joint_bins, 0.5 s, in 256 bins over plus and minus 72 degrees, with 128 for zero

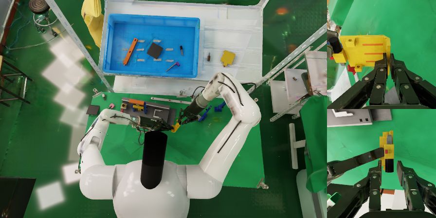R joints 134 -57 -124 57 -39 -82 120, 324 -160 178, -23 38 -90, -37 -89 -28, 24. L joints -64 64 36 -67 81 76 54, 301 -104 102, -8 -87 -48, -52 45 -73, 5. Camera 40 -42 1347, 30 -1 -95, -1 -100 1

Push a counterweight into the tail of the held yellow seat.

132 127 128 118 129 117 124 66 128 128 128 128 128 128 128 0
